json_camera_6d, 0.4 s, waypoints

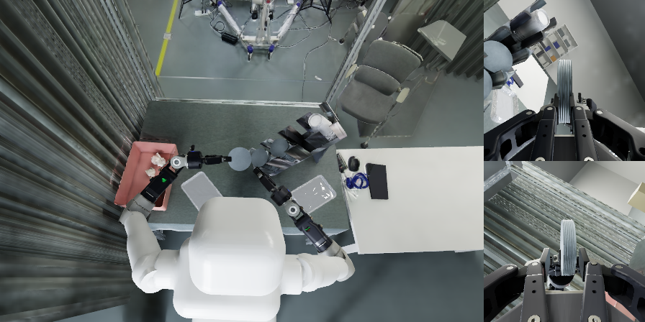R 61 39 950, -69 -72 2, 12 -9 99, 37. L -54 -9 961, 100 -4 -4, -3 12 -99, 15. Camera 1223, 2 -44 -90
{"right": {"position": [0.061, 0.039, 0.950], "rotation": [0.710, -0.689, -0.148, 0.121, -0.088, 0.989], "gripper": 0.037}, "left": {"position": [-0.054, -0.009, 0.961], "rotation": [-0.044, -0.991, -0.123, -0.035, 0.125, -0.992], "gripper": 0.015}}

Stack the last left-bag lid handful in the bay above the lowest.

{"right": {"position": [0.057, 0.040, 0.947], "rotation": [0.709, -0.690, -0.144, 0.115, -0.089, 0.989], "gripper": 0.038}, "left": {"position": [-0.044, -0.011, 0.951], "rotation": [-0.060, -0.994, -0.095, -0.077, 0.100, -0.992], "gripper": 0.000}}
